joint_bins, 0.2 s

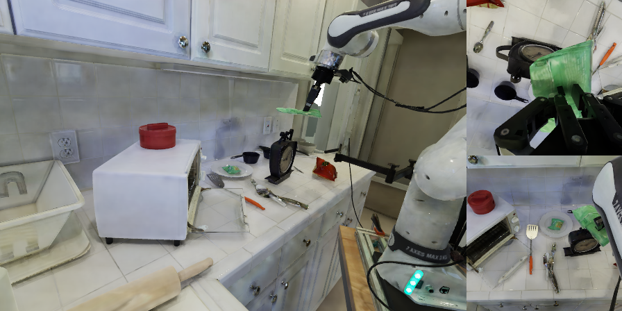R joints -23 -26 -21 -125 2 112 -40, 346 -325 344, 27 2 -96, 6 100 4, 18. Camera 327 658 424, 29 -91 -30, -94 -33 7

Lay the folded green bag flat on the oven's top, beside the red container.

130 122 136 120 128 131 138 0
